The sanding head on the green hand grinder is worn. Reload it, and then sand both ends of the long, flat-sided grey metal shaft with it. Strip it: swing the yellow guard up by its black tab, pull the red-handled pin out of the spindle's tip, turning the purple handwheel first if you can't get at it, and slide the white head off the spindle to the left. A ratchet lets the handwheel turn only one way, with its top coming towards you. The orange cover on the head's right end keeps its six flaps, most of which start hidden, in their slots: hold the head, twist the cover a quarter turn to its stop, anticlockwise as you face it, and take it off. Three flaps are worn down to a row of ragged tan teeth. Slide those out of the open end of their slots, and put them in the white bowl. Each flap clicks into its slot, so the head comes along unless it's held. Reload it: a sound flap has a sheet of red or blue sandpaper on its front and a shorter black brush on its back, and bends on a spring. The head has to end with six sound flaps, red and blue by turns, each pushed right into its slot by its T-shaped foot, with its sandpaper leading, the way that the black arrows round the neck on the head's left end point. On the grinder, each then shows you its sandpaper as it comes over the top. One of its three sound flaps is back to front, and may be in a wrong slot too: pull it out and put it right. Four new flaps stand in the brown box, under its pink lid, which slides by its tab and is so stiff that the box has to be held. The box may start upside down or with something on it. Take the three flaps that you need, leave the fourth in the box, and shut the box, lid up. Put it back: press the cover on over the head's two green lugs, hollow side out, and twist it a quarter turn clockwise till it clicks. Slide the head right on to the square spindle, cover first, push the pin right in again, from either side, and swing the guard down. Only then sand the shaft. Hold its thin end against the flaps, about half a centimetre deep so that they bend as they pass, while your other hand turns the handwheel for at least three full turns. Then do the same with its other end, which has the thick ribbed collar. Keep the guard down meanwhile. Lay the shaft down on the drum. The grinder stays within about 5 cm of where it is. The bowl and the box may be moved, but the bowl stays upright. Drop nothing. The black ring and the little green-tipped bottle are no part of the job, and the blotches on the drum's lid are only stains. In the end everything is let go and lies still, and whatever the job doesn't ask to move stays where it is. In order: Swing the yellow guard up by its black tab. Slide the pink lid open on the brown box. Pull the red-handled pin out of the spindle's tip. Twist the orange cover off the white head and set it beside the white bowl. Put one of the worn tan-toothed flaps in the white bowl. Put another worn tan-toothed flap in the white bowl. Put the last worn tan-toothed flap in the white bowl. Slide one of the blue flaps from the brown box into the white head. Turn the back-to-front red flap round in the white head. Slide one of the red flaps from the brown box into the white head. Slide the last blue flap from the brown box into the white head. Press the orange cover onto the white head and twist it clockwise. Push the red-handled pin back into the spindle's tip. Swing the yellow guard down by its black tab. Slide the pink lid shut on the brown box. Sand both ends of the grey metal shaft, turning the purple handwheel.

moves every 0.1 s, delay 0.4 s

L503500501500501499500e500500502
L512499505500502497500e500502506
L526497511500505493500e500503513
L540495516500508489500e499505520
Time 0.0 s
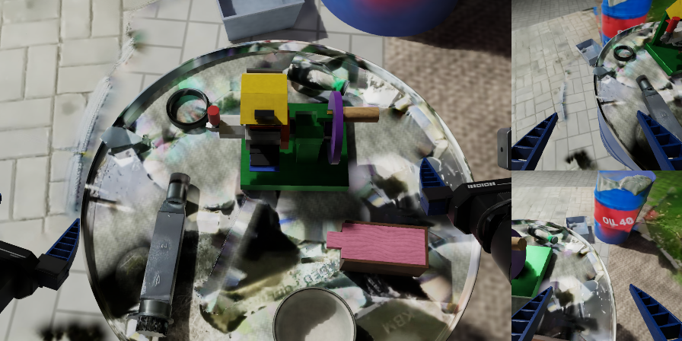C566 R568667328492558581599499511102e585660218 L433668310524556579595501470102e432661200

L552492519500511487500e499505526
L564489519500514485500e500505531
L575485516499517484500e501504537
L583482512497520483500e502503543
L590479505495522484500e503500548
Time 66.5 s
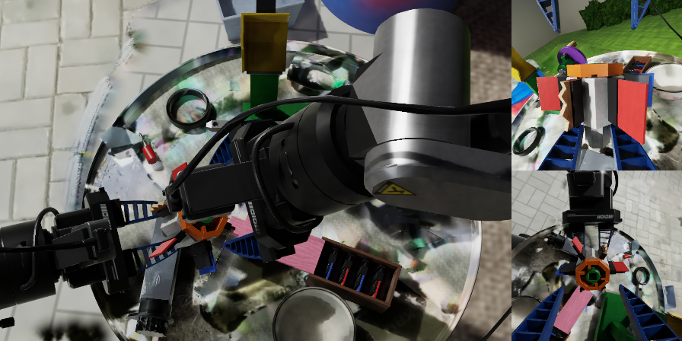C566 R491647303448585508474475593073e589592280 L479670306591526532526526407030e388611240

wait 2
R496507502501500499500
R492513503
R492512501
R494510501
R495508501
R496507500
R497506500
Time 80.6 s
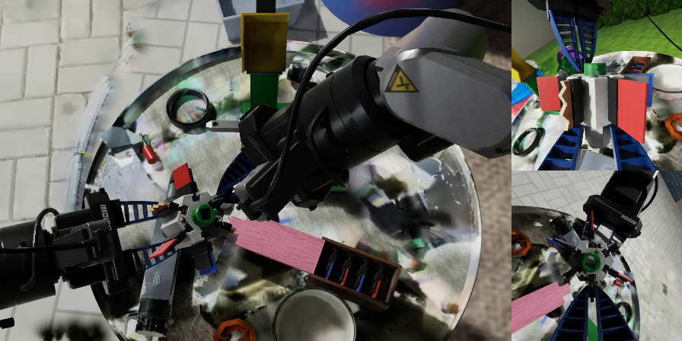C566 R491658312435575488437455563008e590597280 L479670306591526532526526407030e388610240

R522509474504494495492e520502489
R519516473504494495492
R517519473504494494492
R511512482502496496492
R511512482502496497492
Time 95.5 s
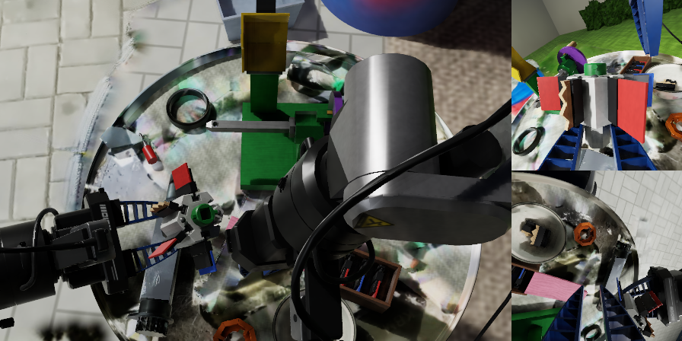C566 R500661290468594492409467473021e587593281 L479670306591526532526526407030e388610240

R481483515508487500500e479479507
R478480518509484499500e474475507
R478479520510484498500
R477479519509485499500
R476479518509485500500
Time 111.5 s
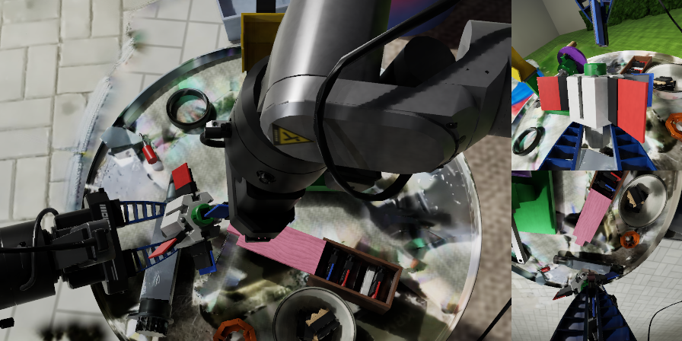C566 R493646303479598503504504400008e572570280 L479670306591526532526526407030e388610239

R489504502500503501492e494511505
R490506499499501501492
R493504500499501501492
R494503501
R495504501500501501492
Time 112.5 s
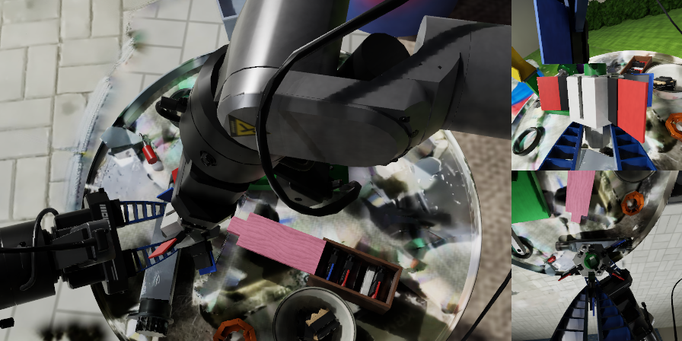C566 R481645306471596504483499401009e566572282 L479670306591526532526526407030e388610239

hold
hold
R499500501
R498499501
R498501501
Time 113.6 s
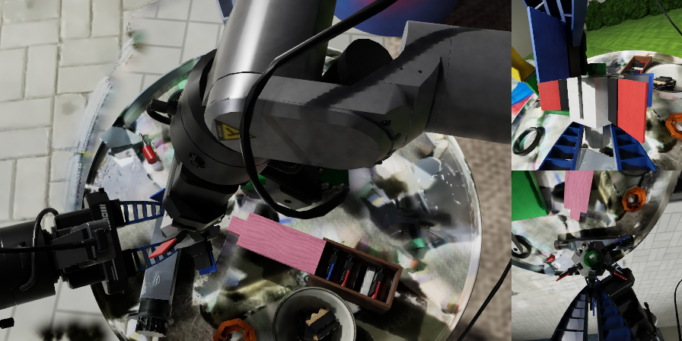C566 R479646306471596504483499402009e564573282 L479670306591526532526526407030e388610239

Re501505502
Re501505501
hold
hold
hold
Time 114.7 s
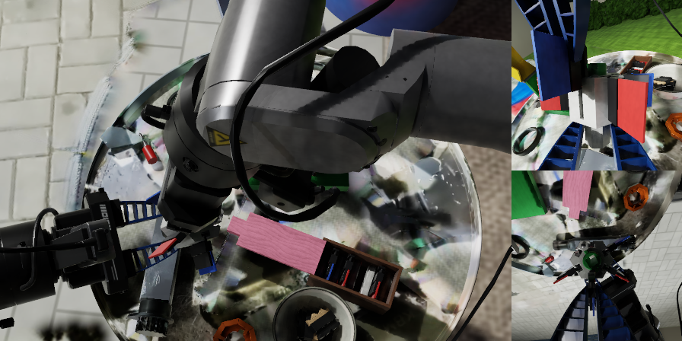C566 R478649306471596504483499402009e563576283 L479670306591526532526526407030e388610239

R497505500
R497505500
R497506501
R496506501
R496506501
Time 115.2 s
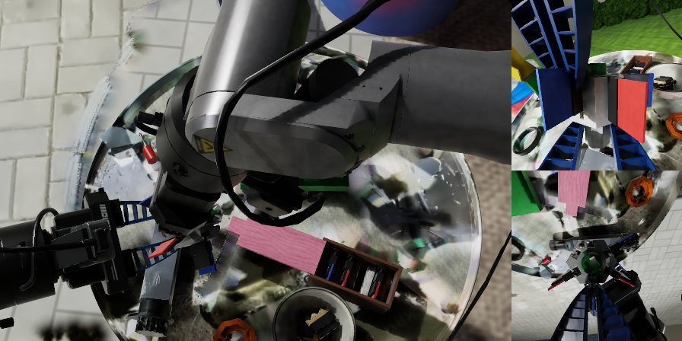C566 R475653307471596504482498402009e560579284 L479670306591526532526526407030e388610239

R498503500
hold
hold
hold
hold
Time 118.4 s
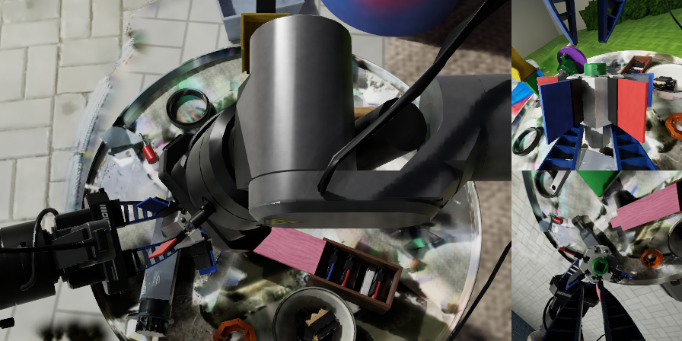C566 R481647301467593518565536433021e572577283 L479670306591526532526526407030e388611240

R498508496502500500500
R497507496
R497506496501499500500
R497506497501500500500
R498507497501500500500
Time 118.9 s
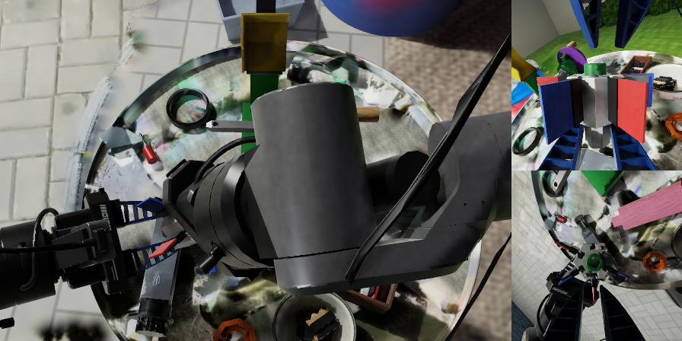C566 R481649298464590525563543436021e574577282 L479670306591526532526526407030e388611240

R498506497501500500500
R499503497
R499501498
hold
hold
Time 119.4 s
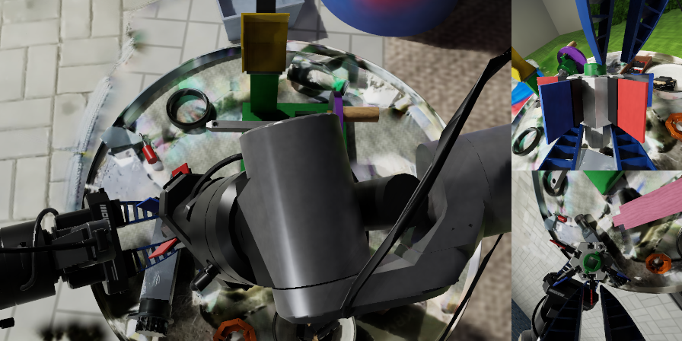C566 R480652297464589528563545437021e573578283 L479670306591526532526526407030e388611240

R496505500
R493510501
R495508500
R495508501500499501500
R493510502
R496508501
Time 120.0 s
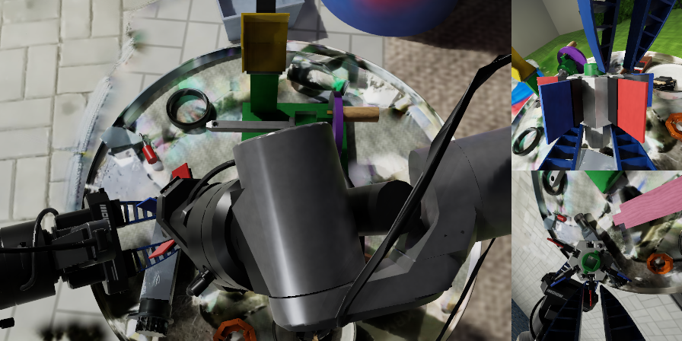C566 R479654297464589528563545437021e571579283 L479670306591526532526526407030e388611240

R498502500
hold
R500500500500500500479
R500500500500500500479
R500500500500500500491
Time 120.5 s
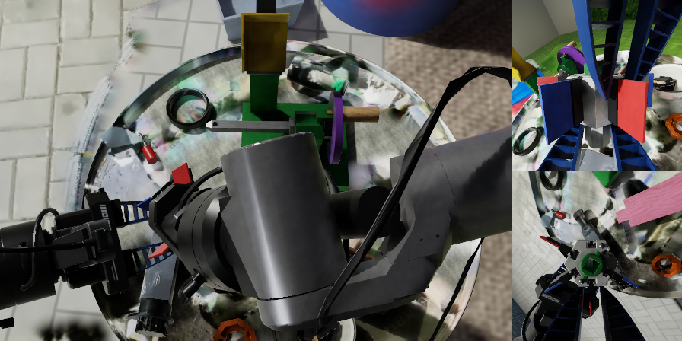C566 R477657297463589528563546438021e569582284 L479670306591526532526526407030e388611240

R500500500500500500492
R500500500500500500492
hold
R503495499
R506490499
R506490500
R506489500
R507487499
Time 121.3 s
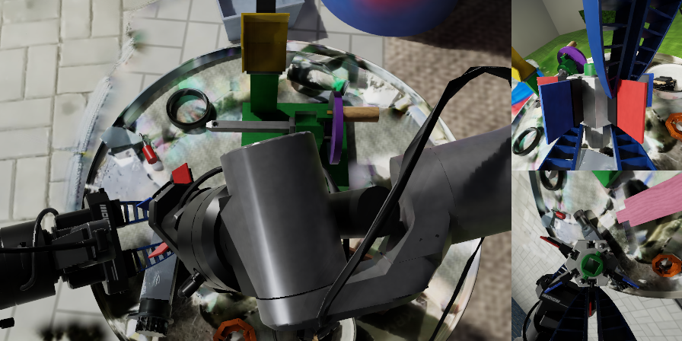C566 R477657297463589528563546438008e570582284 L479670306591526532526526407030e388611240

R505490500
R505490500
R507487499
R506489499
R506490500
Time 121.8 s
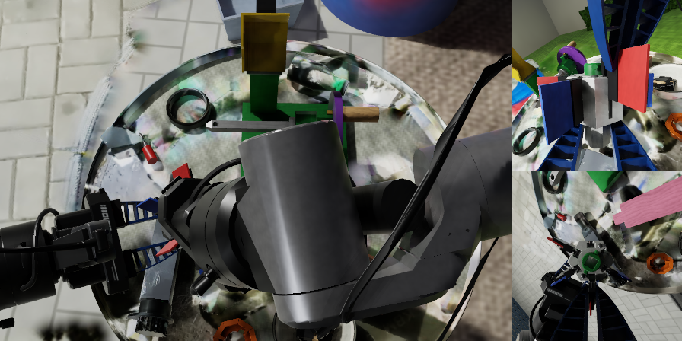C566 R480653297463589528563546437008e573579283 L479670306591526532526526407030e388611240

R507488500
R505489500
R505489500500501500492
R507488501499502501492
R505490502e508501498
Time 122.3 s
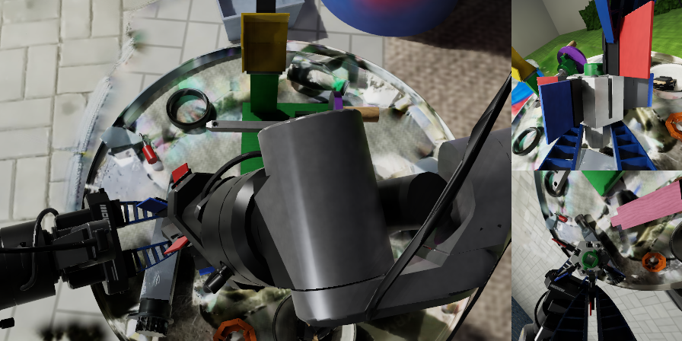C566 R483648296463589527563545437008e576577282 L479670306591526532526526407030e388611240

R505496505500506503492
R505500508498511506492
R507501511497514508492
R508501512497516508492
R508501512496516508492
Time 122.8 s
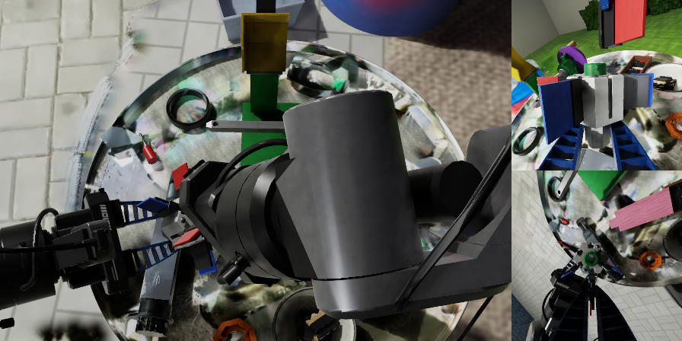C566 R486644297463589528560546435008e580575281 L479670306591526532526526407030e388611240

R508501512496515508492
R508500512497516508492
R508499511497516508492
R507499511497515508492
R507499512497515508492e509512499
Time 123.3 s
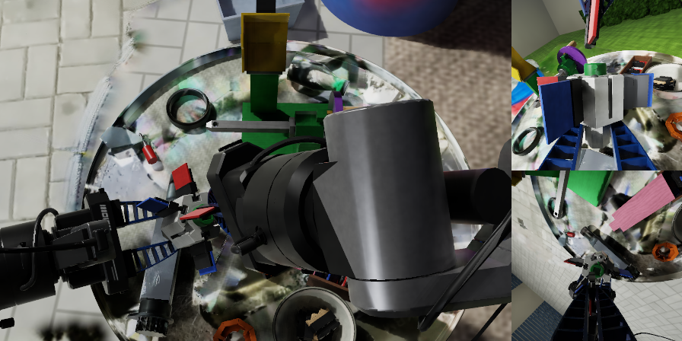C566 R489644303459585534533548419008e586578280 L479670306591526532526526407030e388611240

R507499511497515507492e507513499 L503495497501500497490
R507500510497514507492 L505490494502499495490
R504500507498509505492 L505492494501499496490
R505500507498510505492 L504492494501498497490
R506499510497513507492 L505489493502498496490
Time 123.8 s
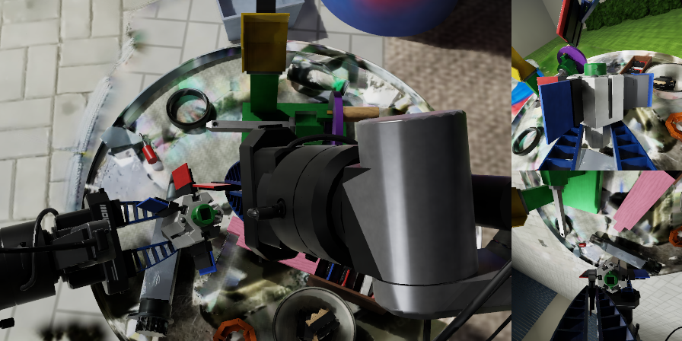C566 R492644309458581541501546411008e590582279 L479670306591526533526526407030e388611239

R505500507498509505492 L504492493501499496490
R506500508498509505492 L504492494501499496490
R506500510498513506492 L506490493501498495490
R505501508498510504492 L505492494501499496490
R503501506498509505492 L504492494501499496490
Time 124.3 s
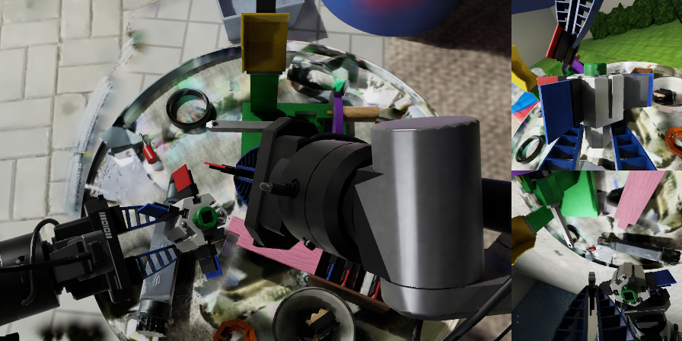C566 R495644314458579546478540411008e592586278 L481665304592518536530527409030e387612236

R505501509497512507492 L505489493502498496490
R504501506498509505492 L505491493501499496490
R504501507498510505492 L505492494501499496490
R504501509498512506492 L505489493502498495490
R503501507498509504492 L505492494501499496490
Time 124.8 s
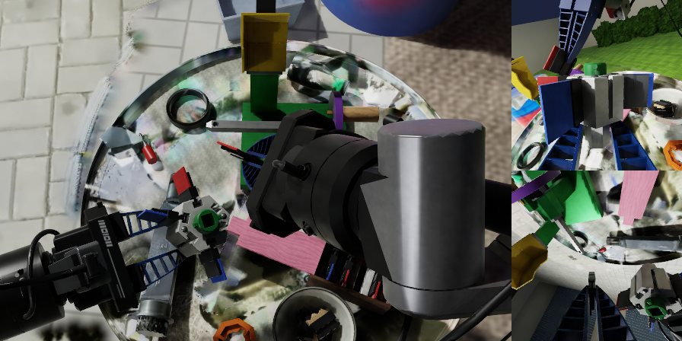C566 R498644318460577551456533416008e593588278 L483660301592511539535528410030e386613232

R504501508498510505492 L502497497481499490490
R506501511497514508492 L501499499462499483490
R506502510497513507492 L502499498457499481490
R505501509498511505492e497496501 L501500499457499482490
R502500505491523517492e496501502 L501500498457499481490
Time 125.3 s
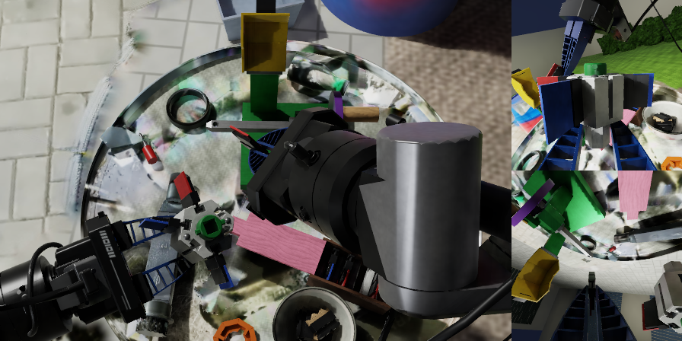C566 R500645322464575555438525425008e593591278 L485656299591504541540521411030e386614229

R501499503485536528492 L501500499458499481490
R499500500482539531492 L501501499457499481490
R498500499482539531492 L501500500457499482490
R499499500483540532492e494509502 L501500499457499482490
R498499500483539532492e495505502 L501500499458499481490
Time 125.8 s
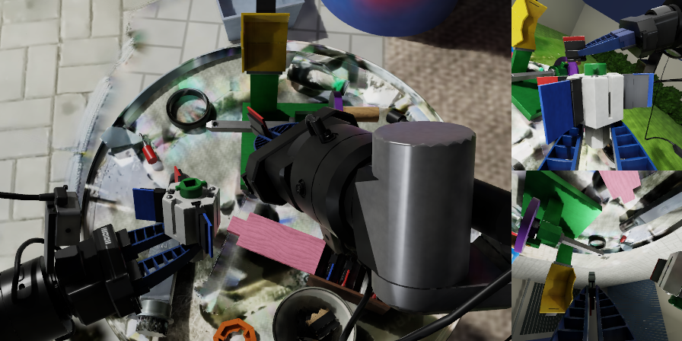C566 R503646326467574559413499452008e592593279 L485656298591503541534437430030e386610234

R501504503490524519492 L501500499459499482490
R502510505497511507492 L500501500462499484490
R503510504498506502492e500492501 L500500500475499489490
R501511502498505502492e499487502 L500500500475499489490
R502510506500506502492 L500500499466499485490
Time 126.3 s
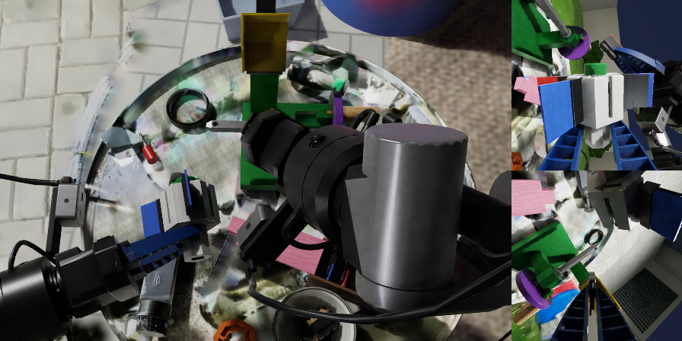C566 R502646326467574559421444525008e590600280 L485656298591503541502400502030e387607238

R501510503499505502492 L500501499474500489490
R497510498499503502492 L501501500491500496490
R494511497500503501492e492492504
R494510495e491486505
R492505496
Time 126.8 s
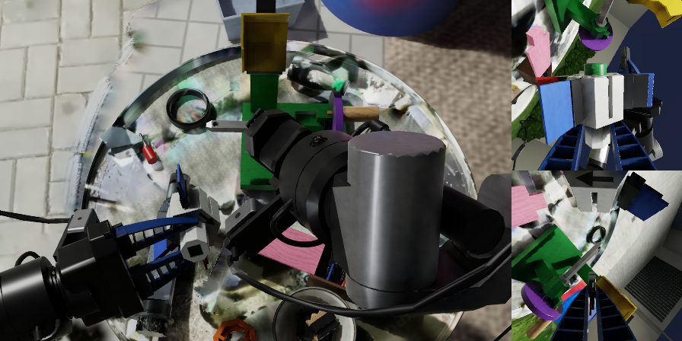C566 R503651328469574560429440537008e589600280 L485656298591503541477420556030e387606240

R490505495500500500492
R492506495
R492505495e490489504
R492506494e488485504
R492503495
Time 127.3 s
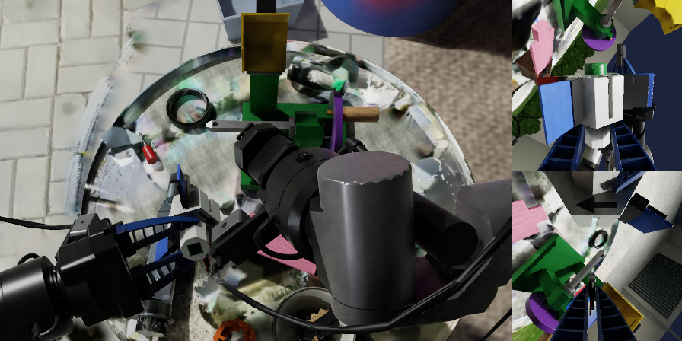C566 R500656326470574561431439539008e585598282 L485656298591503541476423559030e387606241

R492503496
R492504496
R493504495e489489503
R494503496e489485502
R495501498
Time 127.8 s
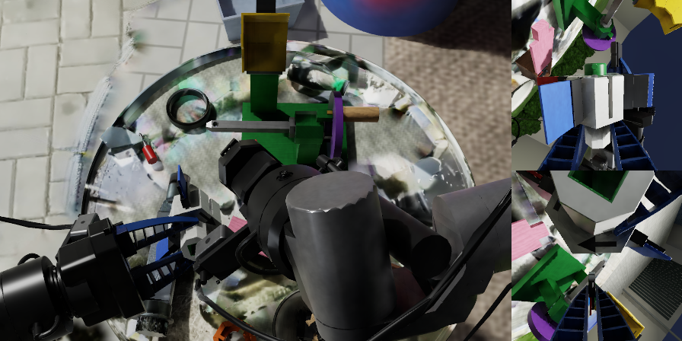C566 R496659323470574560431439540008e580595283 L485656298591503541476423559030e387606241

R495502497
R495503497
R496502498e491488501
R496502498e491485501
R497500499
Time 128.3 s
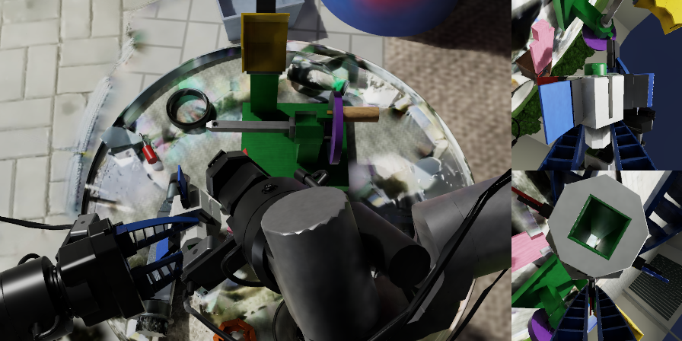C566 R493661321470574560431439540008e576593284 L485656298591503541476423559030e387606241

R497501499
R497501499
R497501499e492489500
R497501498e490487500
R497500499
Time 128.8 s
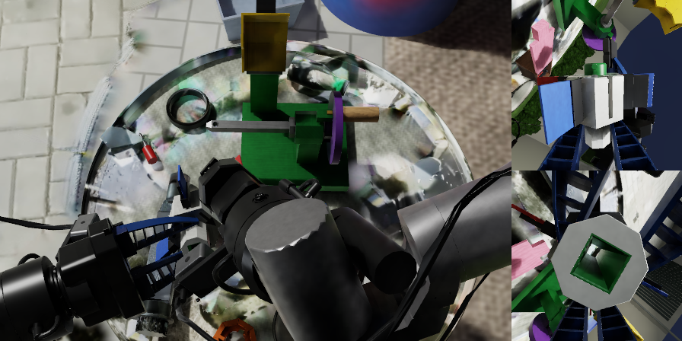C566 R491662319470574560431439540008e572590285 L485656298591503541476423559030e387606241

R496501498
R496502498
R496502499e491492500
R497501499e491490500
hold
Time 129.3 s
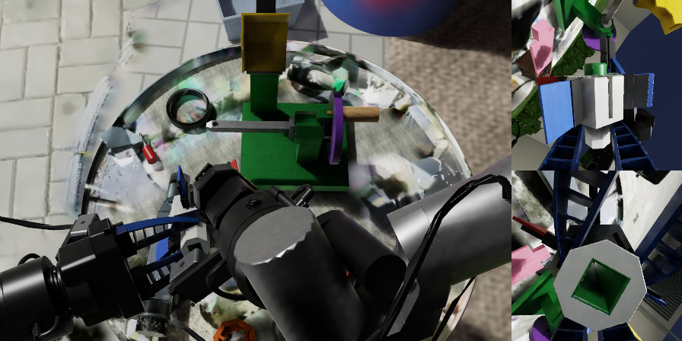C566 R489663318470574560431439540008e570587285 L485656298591503541476423559030e387606241

hold
hold
hold
R499499501
R499499501
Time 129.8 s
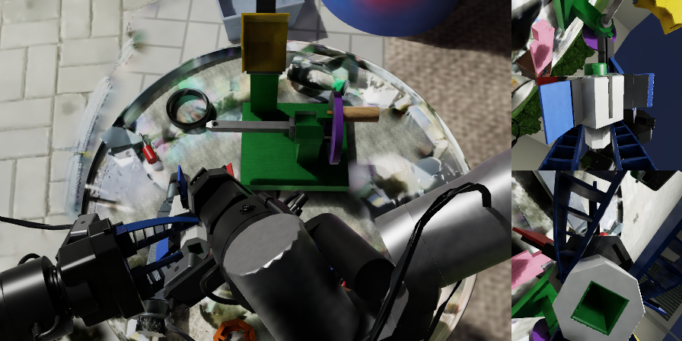C566 R488663318470574561431439540008e567585285 L485656298591503541476423559030e387606241

R499498499
R499497497
R499496496e497489498
R499496496e497487498
R501496497
R501497496
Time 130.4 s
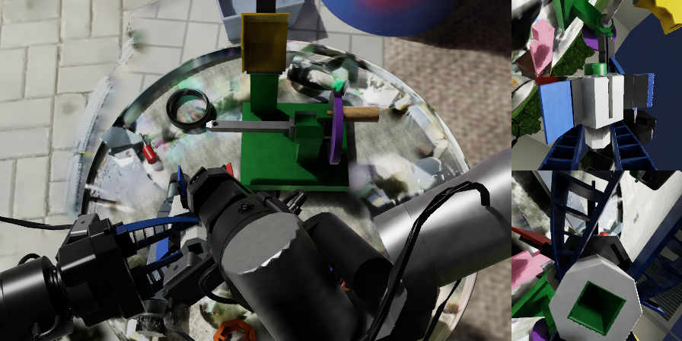C566 R488663318470574561431440540008e567584285 L485656298591503541476423559030e387606241

R501498498
hold
hold
hold
R501495495
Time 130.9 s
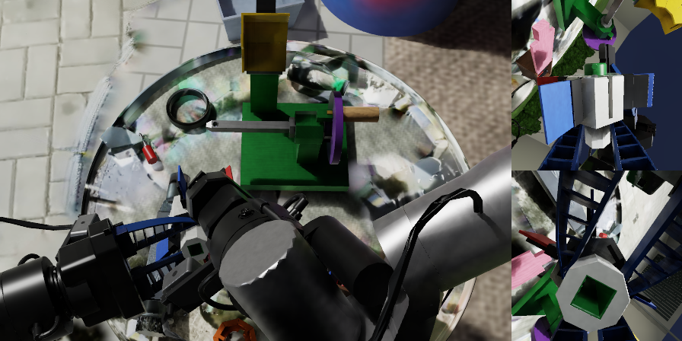C566 R488662316470574560431440540008e565581284 L485656298591503541476423559030e387606241

R501491490
R501489488
R502490488
R501490488e497483496
R501490488e496482495
R500494493
R500498497
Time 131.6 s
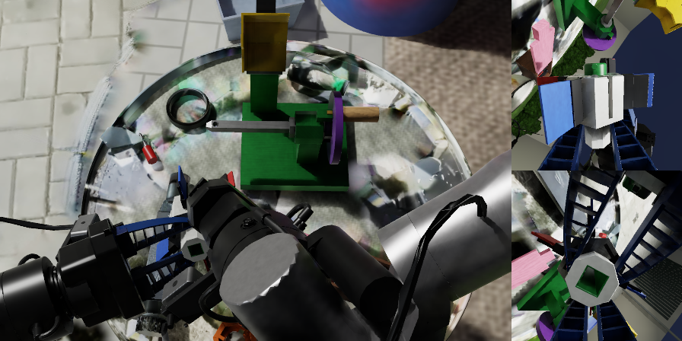C566 R489659312470574561431440540008e565579284 L485656298591503541476423559030e387606241

hold
hold
hold
hold
R499500499500500501514
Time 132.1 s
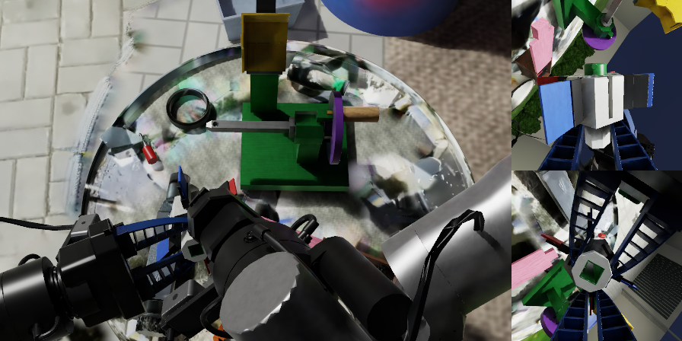C566 R490656309470574561431439540008e564574282 L485655298591503541475423559030e387606241

R499500499500500501514
R500500500500500500511
L500498499
L500498499
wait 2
R511493508
R521486514
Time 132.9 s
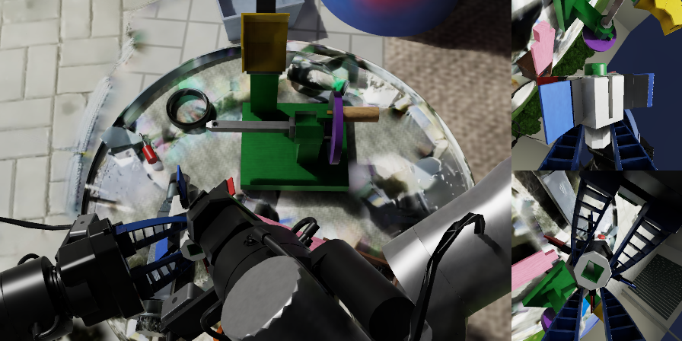C566 R489655308470574560431439540022e565574282 L485656299591503541476423559030e387606241

R529486514499499497500
R533491510498497494500
R527494508498498495500
R523507499496496492495e519503496
R522518491493492488495e514508499
R523524487492492488500
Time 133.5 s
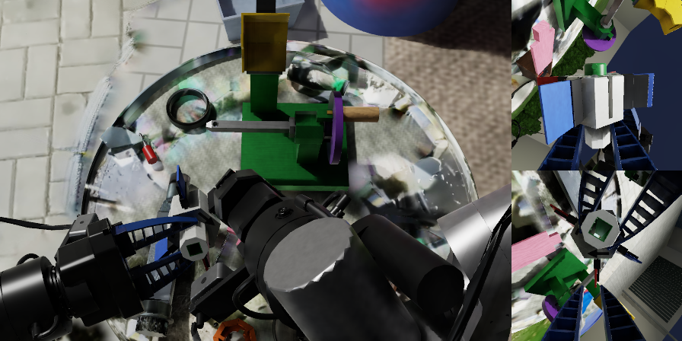C566 R498651312471576559428442539022e574570280 L485656298591503541476423559030e387605241

R523523488492492488500
R521521489493493489500
R516516494495495491500
R509509497501477485500
R502503500506458479500e503502500
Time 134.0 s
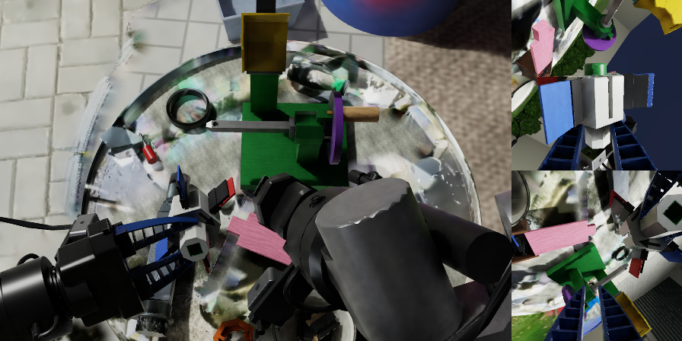C566 R510658309480586548414461533017e583570278 L485656298591503541476423559030e387605241

R501500500508453478500e505502499
R501501499507453479500
R501501499507453478500
R502500501507454478500
R502500501507453477500e505503499
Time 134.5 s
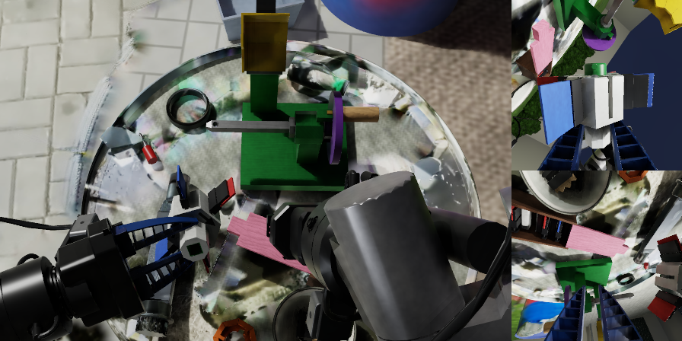C566 R515663307486590542401490488017e584570277 L485656298591503541476423559030e387605241

R502499503508453478500e507508501
R500501500507453478500
R501500500507453478500
R501500501507453478500e502502500
R501500502507453478500e504507502
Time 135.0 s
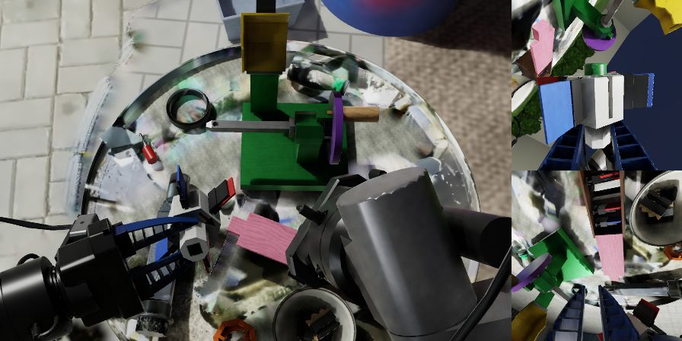C566 R515663307486590542454532417017e585568276 L485656298591503541476423559030e387605241

R500501501507453478500
R500500502507452478500
R507506497502471484500e500506503
R513512494497490490500e503514505
R518521488493493490500
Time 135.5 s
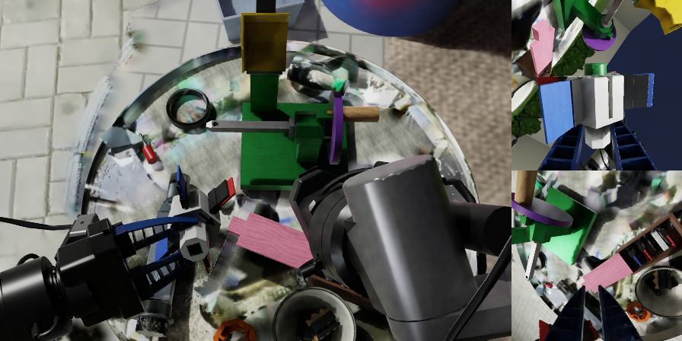C566 R515663306486590542551543425017e586568276 L485656298591503541476423559030e387605241

R522524487492492487500
R523525487492493486500
R519521490494493489500
R516517492495494491500e496512505
R511516494496497494500e498514505
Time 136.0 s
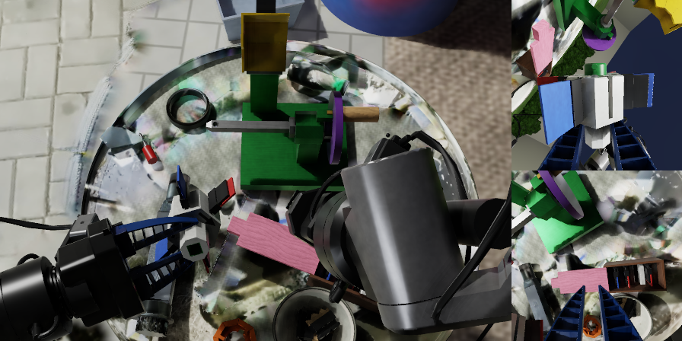C566 R521669303494594535586523454017e585570277 L485656298591503541476423559030e387605241

R504515496498499497500
R503513498
R504511497499499498500
R503509498
R502508499499499499500
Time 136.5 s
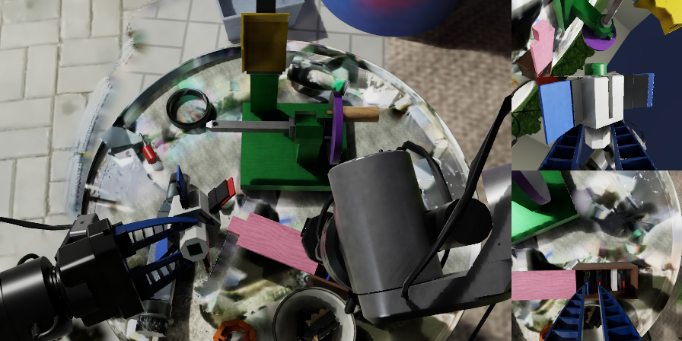C566 R529678299506596526592505461017e582575280 L485656298591503541476423559030e387605241

R502508499
R502507498499499498500
R502507498
R502505499e501508502
R502503500e502507501
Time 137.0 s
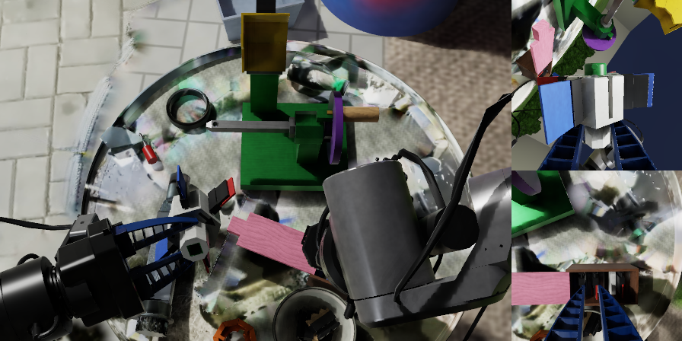C566 R530682298508596525593502463017e581577281 L485656298591503541476423559030e387605241

hold
hold
hold
R501502501 L500500500519501509490
R501503500 L500500500538502517490
